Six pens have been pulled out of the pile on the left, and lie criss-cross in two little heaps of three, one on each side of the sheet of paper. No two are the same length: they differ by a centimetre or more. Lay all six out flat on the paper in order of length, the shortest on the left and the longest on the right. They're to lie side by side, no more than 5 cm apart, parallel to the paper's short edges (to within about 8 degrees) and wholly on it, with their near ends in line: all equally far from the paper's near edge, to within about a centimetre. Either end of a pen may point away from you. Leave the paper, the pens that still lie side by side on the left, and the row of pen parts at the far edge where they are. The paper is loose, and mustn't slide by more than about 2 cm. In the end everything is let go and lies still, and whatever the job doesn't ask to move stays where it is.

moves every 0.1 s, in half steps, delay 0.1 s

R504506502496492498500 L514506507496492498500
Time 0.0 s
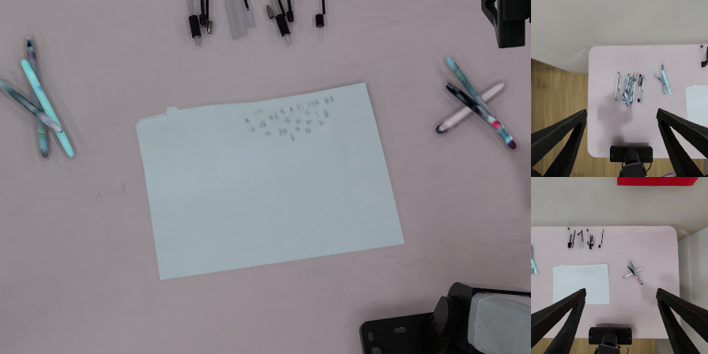C573 R577635332494588547599499516090 L401635303492589544599501516090

R508512505492486495500 L529512516492486495500
R512526507486478493489 L548524528488478493493
R514532507484474493489 L556534534487472491493
R514534503484474493494 L554536534487468491500
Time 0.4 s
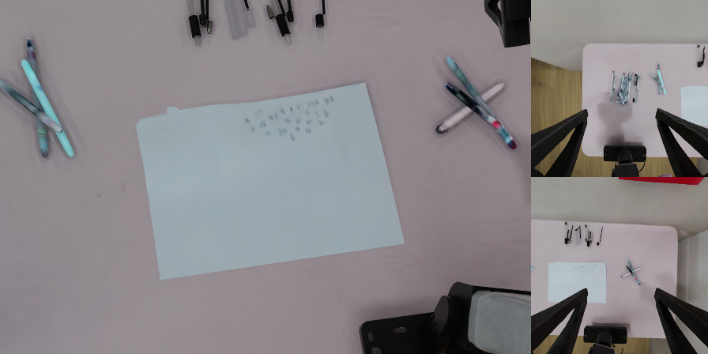C573 R578638334494590543598496521082 L408638307493591541598499518085

R512540501486474495492 L550540532488466493494
R510546499486472495492 L548546532490464495494
R510556499484472495500 L550552534490464495500
R506548500488478497500 L532542524492470495500
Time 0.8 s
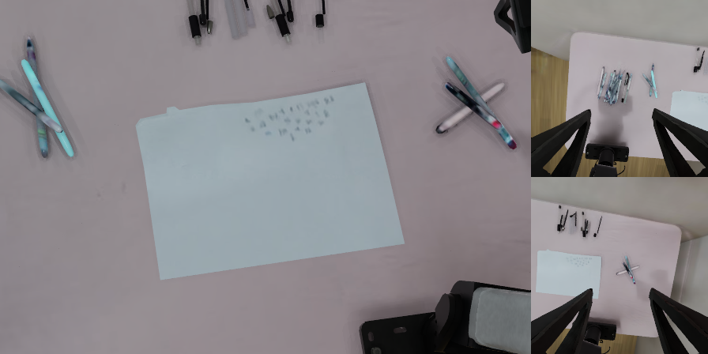C573 R581643335494593536594494532072 L419644312493594534596497528078

R508550505488478497492 L532544526490470495495
R510550505490478497492 L538546527490472495495
R512560507488476497500 L548556532488472497500
R508552505488480499500 L540546525490476497500
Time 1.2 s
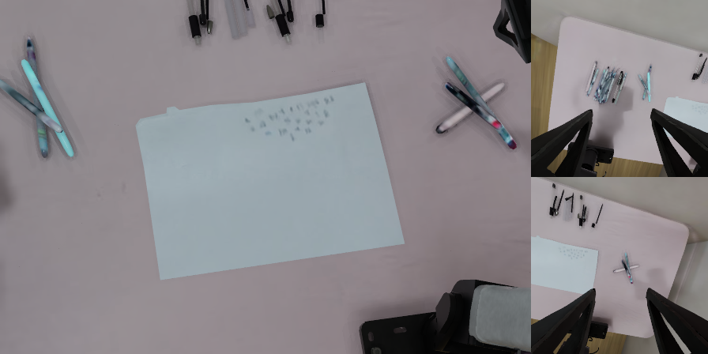C573 R583651335493595531591493542064 L426651317493596528592495539074

R508550505488480497493 L538546525492474497494
R510550505490478497493 L540544525492472497494
R514560503486476497500 L548554532490472497500
R512552501488482497500 L540544525490478497500
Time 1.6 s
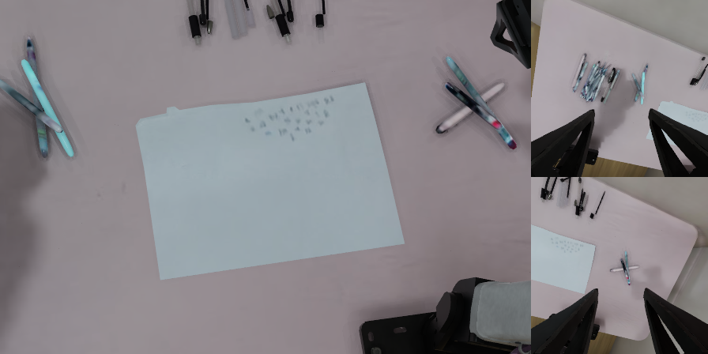C573 R585658337493596525586493550058 L435659321493597523588495548069

R512556501486480495493 L538540529492476497495
R512558499486478495493 L540538531492474495495
R514564499484476493500 L548544534492472495500
R516576497480474493500 L550560528488470493500
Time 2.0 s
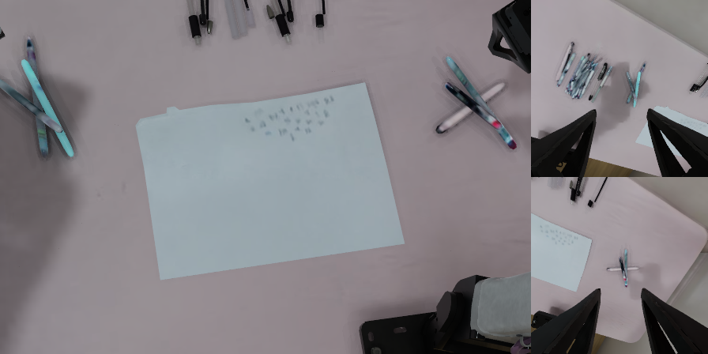C573 R587666339493598520581494559051 L442667326493598517582496557064

R514582497481472491500 L546568523485468491500
R512570495482476493500 L535554517487472491500
R511572493482474493494 L529556514487470491500
R507568492482472493494 L524554508487472491500
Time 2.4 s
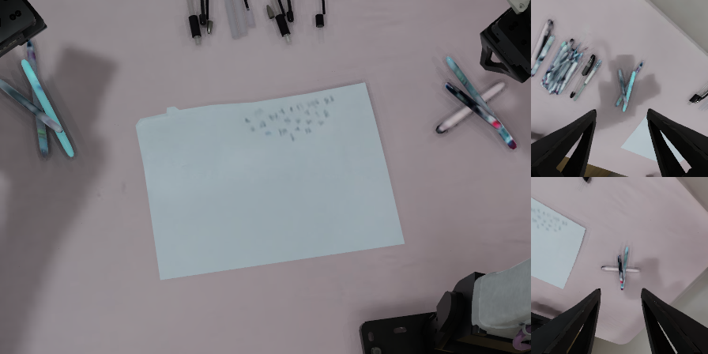C573 R589677340496599512573495568050 L448678330494599510574498567064

R505564488482474493500 L520550505489474491500
R503560486482478495500 L514548501489478491500
R499552486486480495500 L510542497488480493500
R495546486486482497500 L505542492486484495500
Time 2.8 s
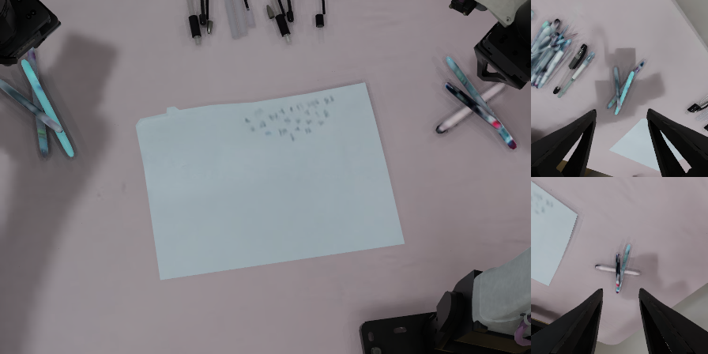C573 R591686340499600506565496576046 L452685332498600507565496576064

R493542483486484497500 L501544486484486497500
R495536484486486497500 L499540484486488497500
R493532481486488499500 L495534482486490499500
R493528481488492499500 L493532483488492499500
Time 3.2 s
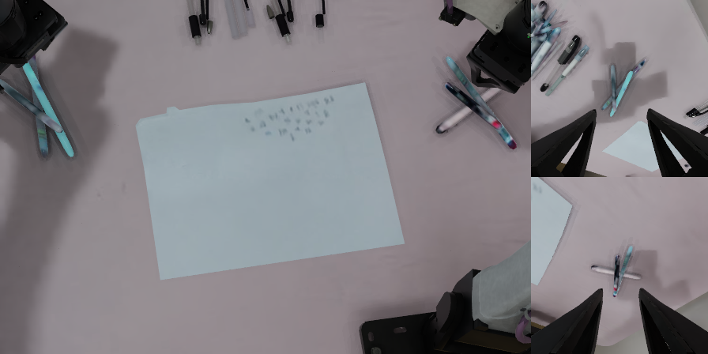C573 R591691341501600504560496580046 L453689332500600505562496579064

R493530479488494501500 L491532483488494501500
R494530477488494501500 L491536483488494501500
R494528477490496501500 L491532483488494501500
R493522479490496503500 L491526483488496501500
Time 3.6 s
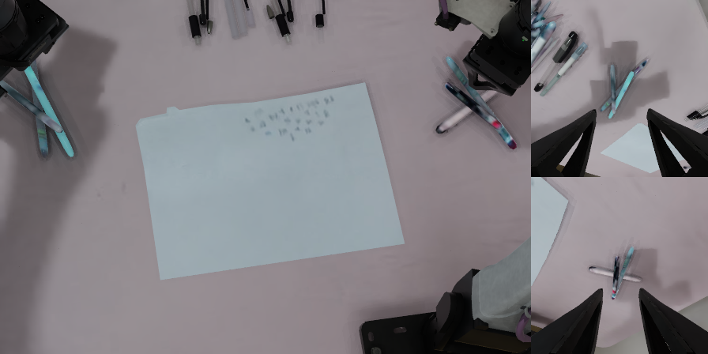C573 R591693341502600503559496581046 L453692333501600504561496579064

R491516479490496503500 L491520481488496501500
R491512481490496503500 L489516481488496503500
R491512479490498503500 L489516481488496503500
R491512479490498503500 L489516481488496503500
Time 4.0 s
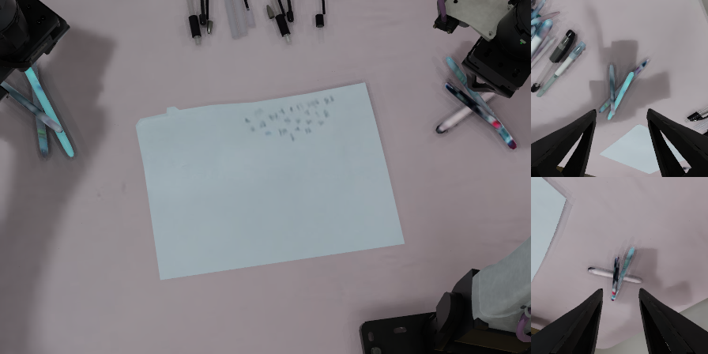C573 R591694341502600504559496581046 L453692333501600505560496580064

R491512479488498503500 L489516481488498503500
R492512477488498503500 L489516481488498503500
R492512477488498503500 L489516481488498503500
R492510477490498503500 L489516481488498503500
R492510477490498503500 L489516481488498503500
R492510477488498503500 L491514481488498503500
R492510477488498503500 L493508483490498501500
R492510477488498503500 L495502488494498502500
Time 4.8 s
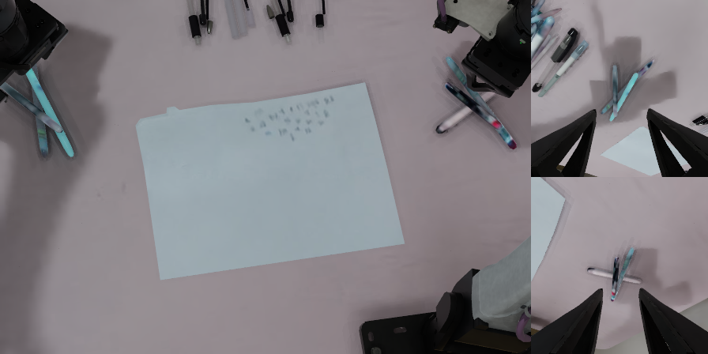C573 R591694341502600504559496581046 L452695332500600501560500580064

R492510477488498503500 L497500492
R492510477488498503500 L499500492
R492508477490498503500 L499500492
R493506481492498501500 L499500492
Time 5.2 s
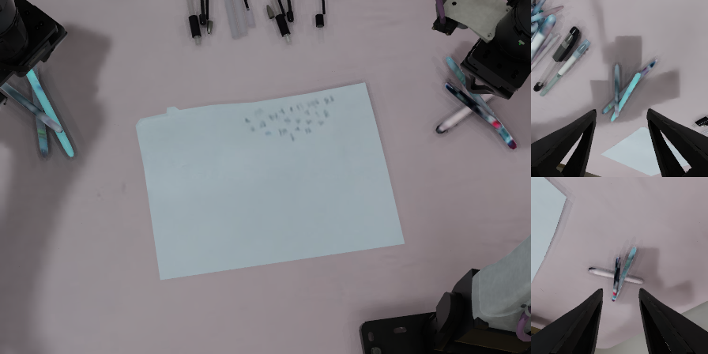C573 R591695340502600502559497581046 L452695331500600501559500580064

R495504488 L499500492
R497504490 L499500492
R497502490 L499500492
R497502490 L498498494
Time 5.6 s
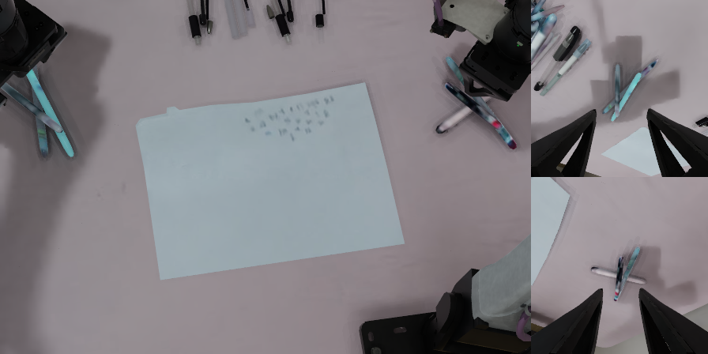C573 R590695340502600501558499581046 L452695331500600500559500581064

R497502490 L498498496
R499502490
R499502490
R499502492
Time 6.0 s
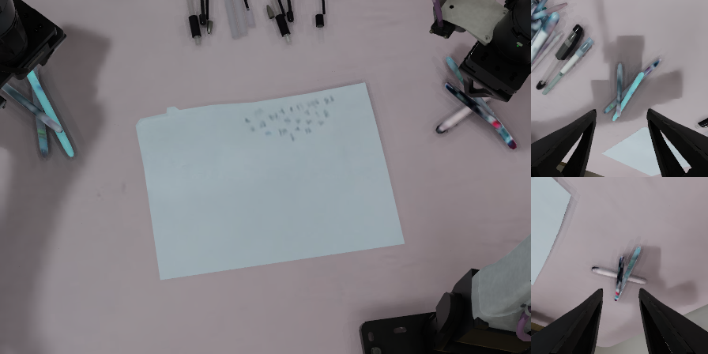C573 R590695339502600500558499581046 L452695330499600499559501581064

R498502494
R498502494
R498502494
R498502494
R498502494
R498502494
R498502494
R498500496
hold
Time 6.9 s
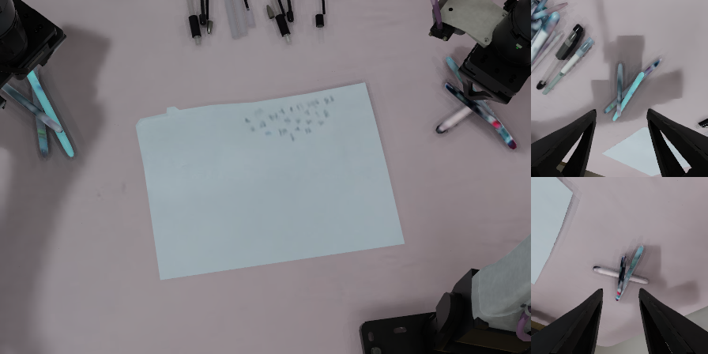C573 R590695338501600499558500581046 L452695330499600499559501581064

hold
hold
L496506504500502496487
L489512507498502494487
L479530517497504492475
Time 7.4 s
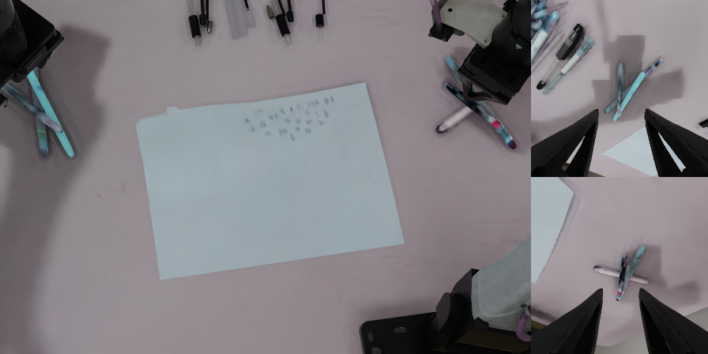C573 R590695338501600499558500581046 L451695330500600498559502581055

L472544526495506490481
L482544523497508492490
L490550521497508492491
L500544522499510490491
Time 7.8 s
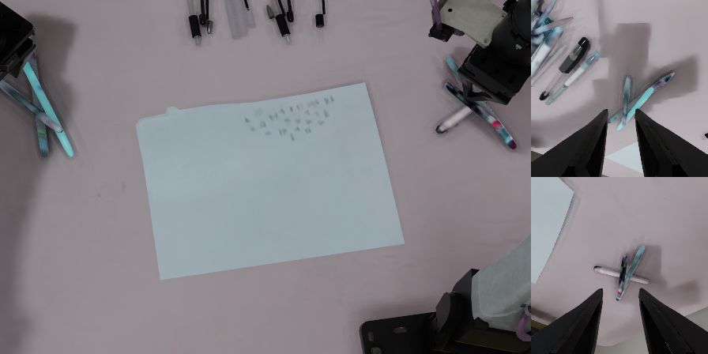C573 R590695338501600499558500581046 L446700331502600494558503581032

L503540520499510490495
L503542518499508490500
L505536516501506492500
L507532517503506492500
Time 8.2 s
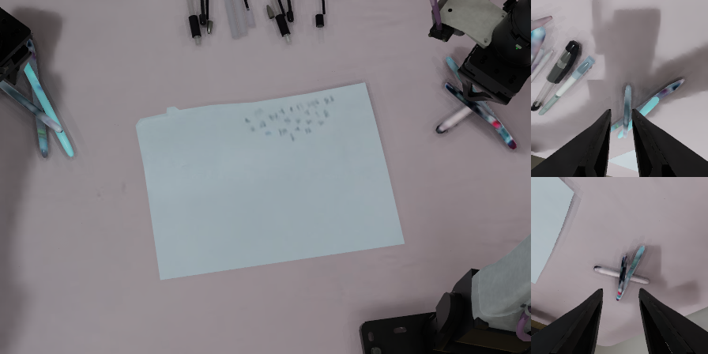C573 R590695338501600499558500581046 L445705332505600492560503580026

L507532515501506492500
L505532510500506494500
L503532508498504496500
L506532506
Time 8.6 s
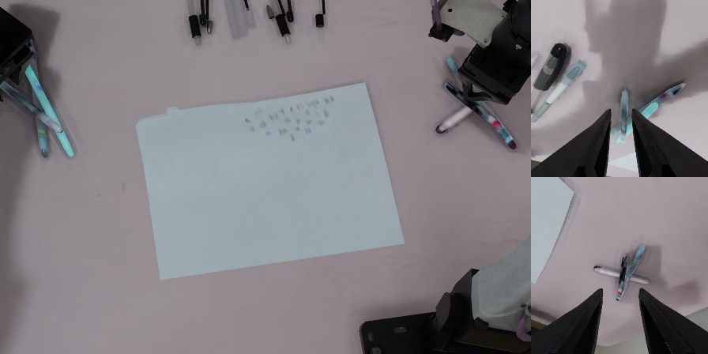C573 R590695338501600499558500581046 L445708333507599492561502579026

L506528506
L504526506
L504524506
L504522504
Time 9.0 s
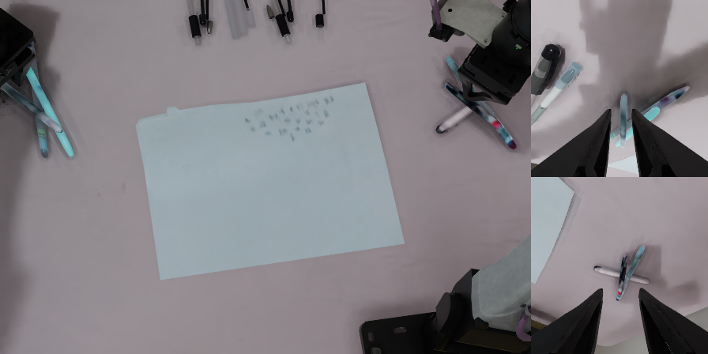C573 R590695338501600499558500581046 L445709333508599492561502579026

L504522504
L504520504
L504520504
L504518504
L504518504
L504518504
L504518504
L504518504
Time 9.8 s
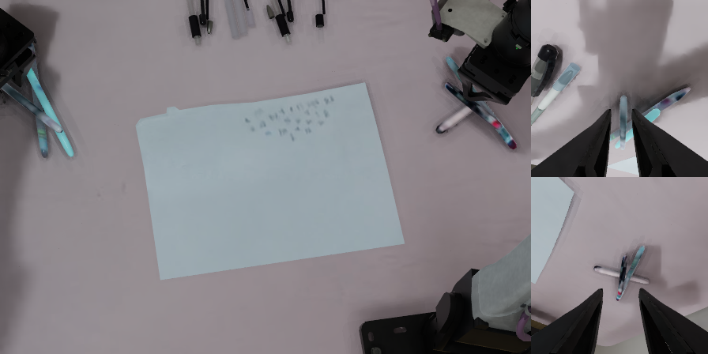C573 R590695338501600499558500581046 L446710333508599492561502579026

L502516504
L502508504
L502506504
L502506504
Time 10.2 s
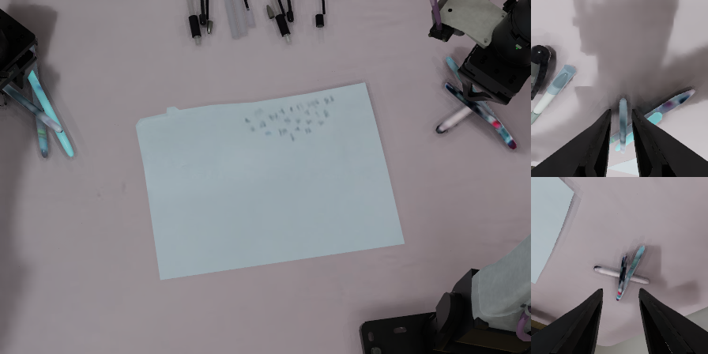C573 R590695338501600499558500581046 L446711333508599491562502578026

L502506504
L502506502
L502506502
L502506502
L502506502
L502506502
L502506504
L502506504502500498475
L502506502502500498475
L498506496498500502491
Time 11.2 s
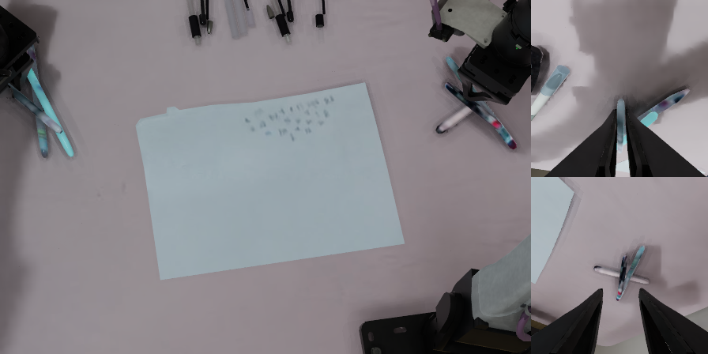C573 R590695338501600499558500581046 L446711334510599492562500578006

L496506496498500502495
L496506496498500502495
L496506496498500502495
L496484496
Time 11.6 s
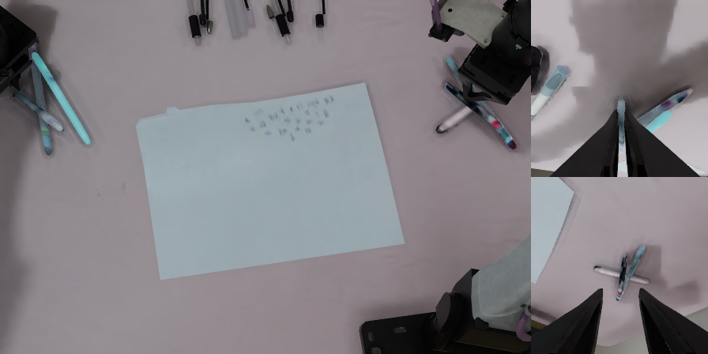C573 R590695338501600499558500581046 L446711334510599492562500578006

L496464496
L496434496
L496406498
L511396493502508502495
L523396484504516502495
L548410467506524504495
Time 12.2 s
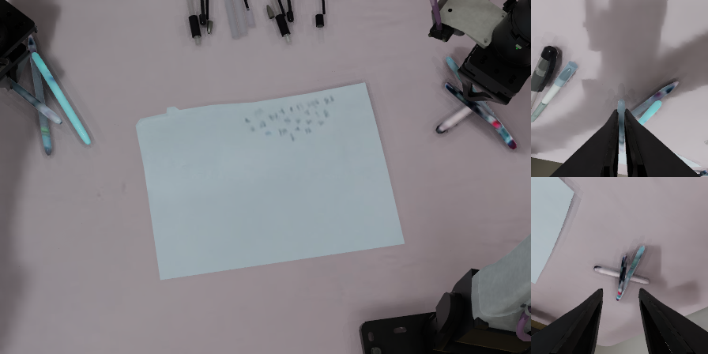C573 R590695338501600499558500581046 L447705334509599490564502577006

L571422461508528505495
L579434460510528503495
L575446457510526505495
L567454457508522505495
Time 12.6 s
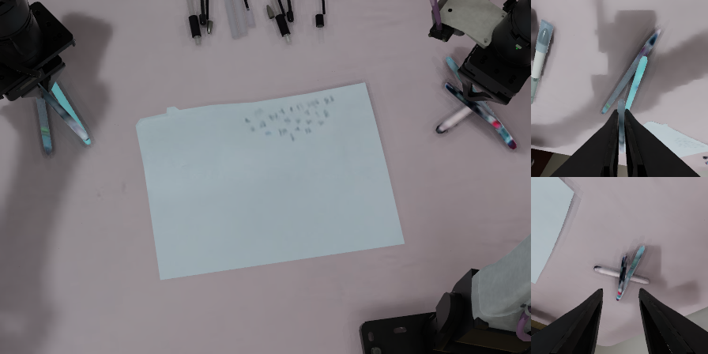C573 R590695338501600499558500581046 L461700328508599490575501566006

L569458461510522505495
L544458473510514505495
R500502502500502500495 L548456473512512503495
R500504504498502498495 L554456474514514503495
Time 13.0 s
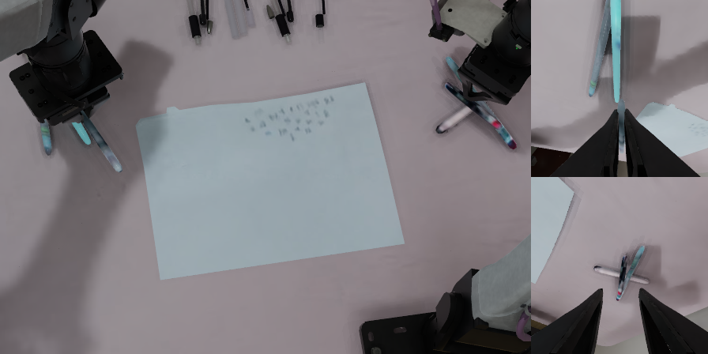C573 R590695338501600499558500581043 L471700322505599489583502556006

R498506506496504498500 L566454471514516503495
R500506504 L554454478514512503495
R499512508496506496487 L556456480514512501495
R501518512494508494487 L559456482514512501495
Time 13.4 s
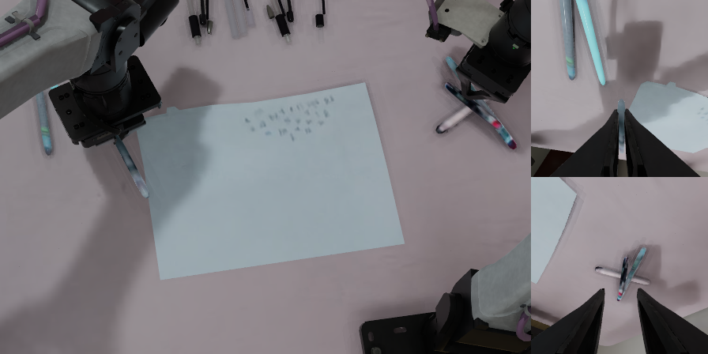C573 R589695338502600498558500582038 L480700316503599489588502547006

R499522516495510492493 L569456483516514501495
R501522516494510494500 L557458488514512501495
R501526514492512493490 L557474482512514501495
R503530518493512491490 L556490480508516505495
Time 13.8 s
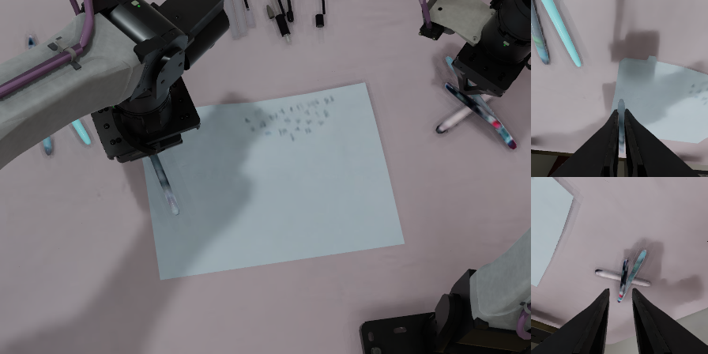C573 R588697339504600497559500581026 L491698312503600493592499539006

R501530518493512491494 L553496484508516505495
R501532514493512491495 L551506486510518505495
R503530512495512492495 L539508487510520503495
R505528512495512492500 L530508496512518503495
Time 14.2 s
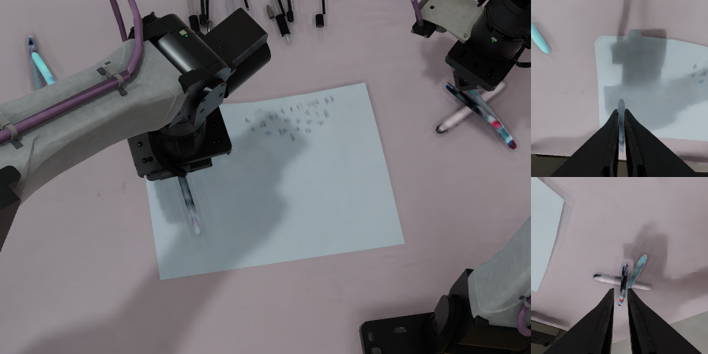C573 R587700340507600493562501578014 L500702307501600494596501528006

R505526514496510494500 L522502504512516501495
R507526515496510494500 L514502507510514503495
R507526513496508494500 L508500507510512503495
R505526512496508494500 L504502504508512503495
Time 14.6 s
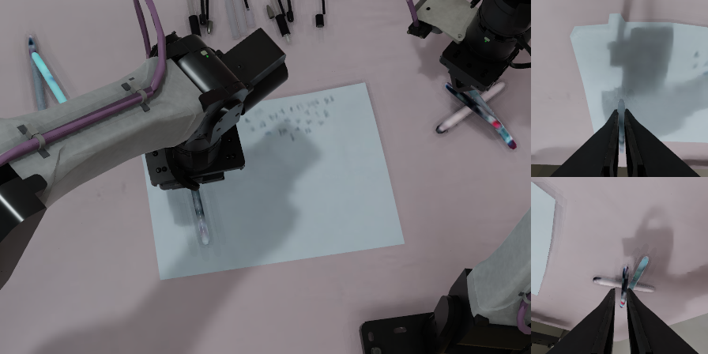C573 R587701340508599491564501576014 L502705307501600496597500523006

R505526512496508494500 L502502504508512503495
R505524512498508494500 L500504502508510503495
R507524513498506494500 L498506500506508504495
R507524513498506496500 L498506500506506504495
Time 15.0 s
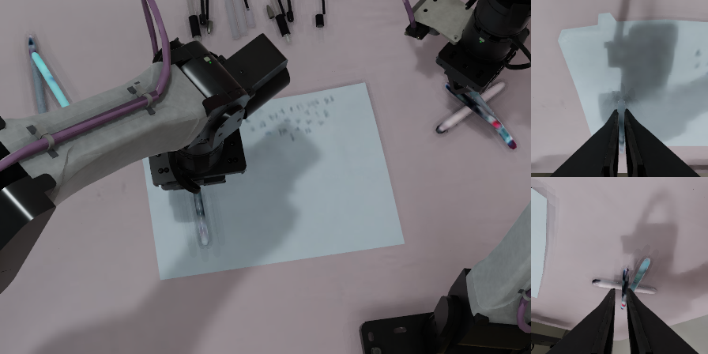C573 R587703340510599490566501575014 L503708308501600497598500518006

R505524510498504496500 L498498502506504502495
R505522510 L498492502506502502495
R505518510 L498488502506502502495
R503518508 L498484502506502502495
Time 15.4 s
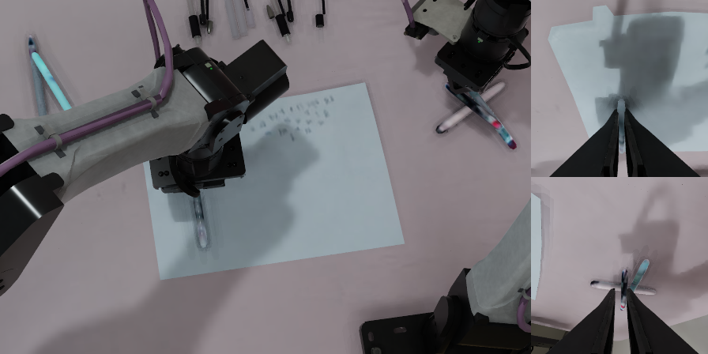C573 R587703340510599490566501575014 L503710308501600497599500517006

R503518508 L496484500506502502495
R503518508 L496484500504502504495
R505518508 L496484500504502504495
R505518508 L496482502504502504495
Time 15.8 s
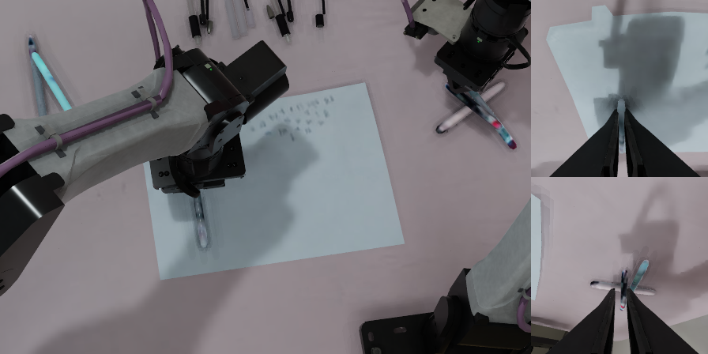C573 R587704340510599490566501575014 L503710308501600497599499517006

R503516508 L496482502504502504495
R503510508 L496482500504502504495
R503508508 L496482502506502502495
R503508508 L496482502506502502495
R503508508 L498482502506502502495
R503508508 L496480502
R503508508 L496480502
R503508508 L496480502
R504508506 L496480502
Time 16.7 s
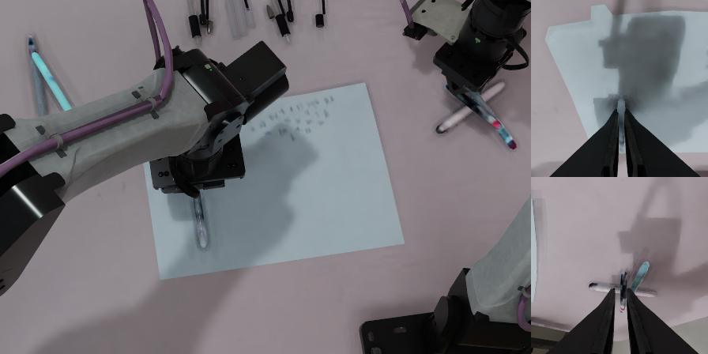C573 R587705341511599489567501574014 L503711308501600497599499517006

R502506504 L496480502
L496482500
L498482500
L498482500
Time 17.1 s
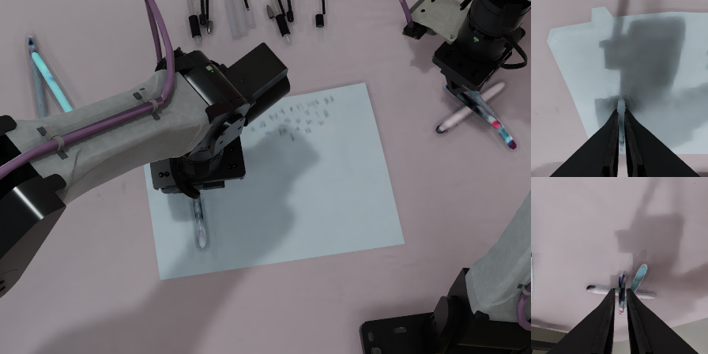C573 R588706341511599489567500574014 L503711308500600499599501516006

L498482500
L498482500
R502512496 L500478496
R504522494 L505476492
R505526492 L507478492
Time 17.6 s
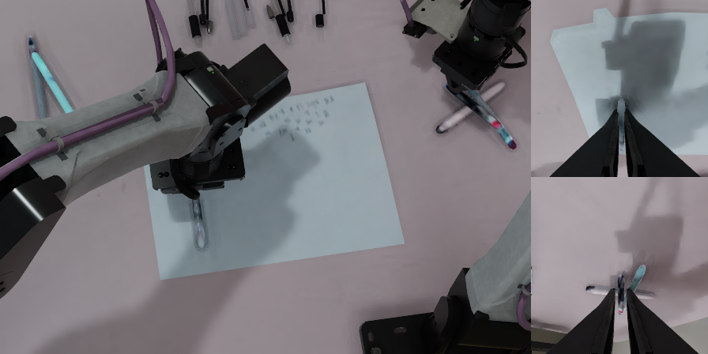C573 R588706342511599490567500574014 L503710307499600499599501516006

R503530486 L506484494
R503528486 L504490498
R503526488 L502492500
R505522488 L502492500
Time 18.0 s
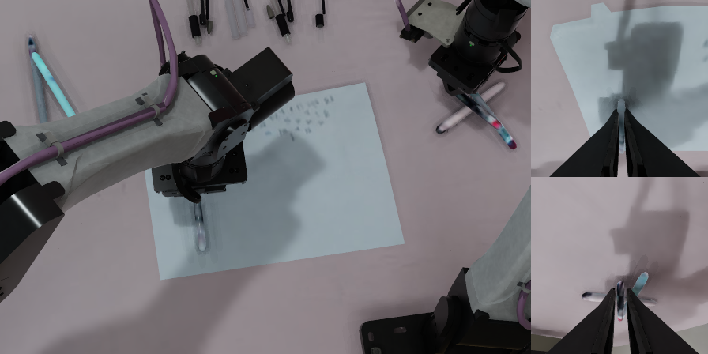C573 R588710342512599490567499574014 L503709306499600499599501515006

R505522488 L504496500
R503522488 L504500502
R503520486 L506500502
R503514486 L506500502
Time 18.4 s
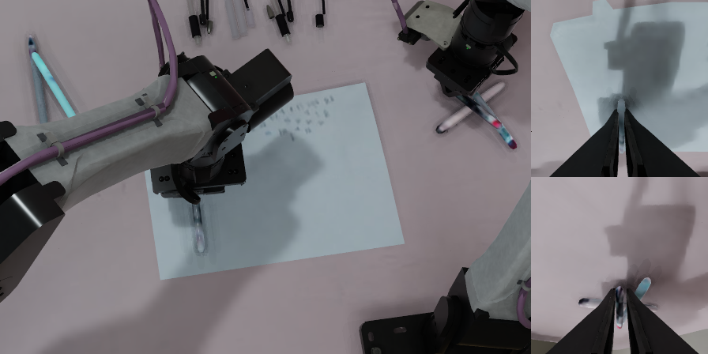C573 R588711342512599491567499574014 L502710306498600499599502515006

R503510486 L508498505
R503508486 L508496505
R503508486 L508496505
R503508484 L508496505
